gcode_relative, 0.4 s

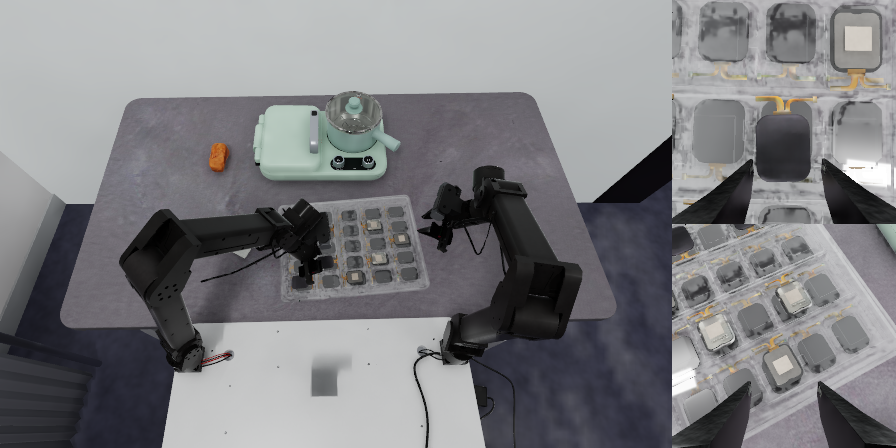R 281 -252 125, 24 56 -79, 92 -39 0, 41. L 229 9 31, 3 -41 -91, -99 -11 1, 42. Camera -145 -11 916, 48 -3 -88, -3 -100 2

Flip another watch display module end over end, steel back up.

T1 G91 G1 X0.0 Y0.0 Z0.0 A0.0 B0.0 C0.0 S40.3
T2 G91 G1 X0.5 Y-2.6 Z-8.6 A0.0 B0.0 C0.0 S43.8
